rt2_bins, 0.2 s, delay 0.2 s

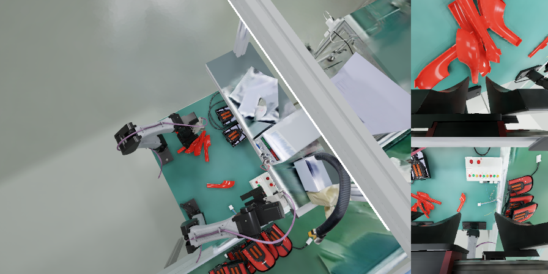R 275 -271 306, 46 1 -89, 1 -100 -1, 87. L 143 163 50, 12 -37 -92, 6 -92 38, 42. Camera 124 -100 1252, 11 20 -97, 88 -48 0

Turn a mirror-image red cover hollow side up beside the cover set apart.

0 128 128 128 128 128 128 0 128 128 124 128 128 128 132
